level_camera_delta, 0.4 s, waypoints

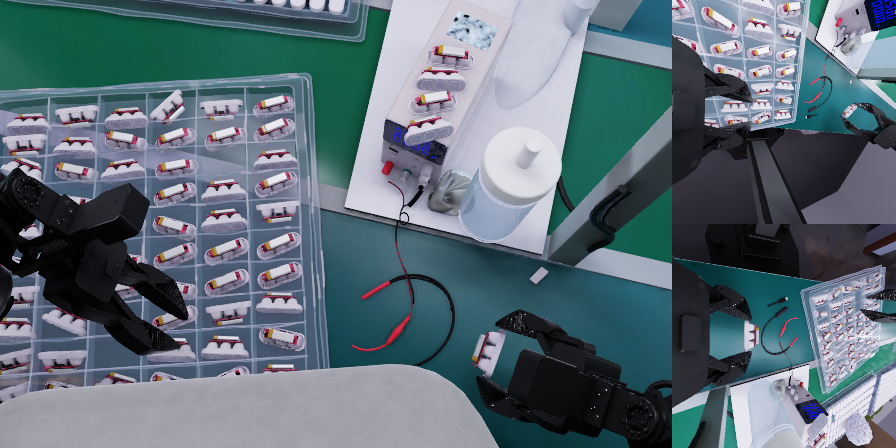R 188 811 101, -42 83 38, 35 -24 91, 61. L -192 796 127, 55 76 -34, -8 -36 -93, 36. Camera 891, 0 95 31, 100 0 0

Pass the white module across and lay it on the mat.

R602521472469487478459 L416525456520523516501
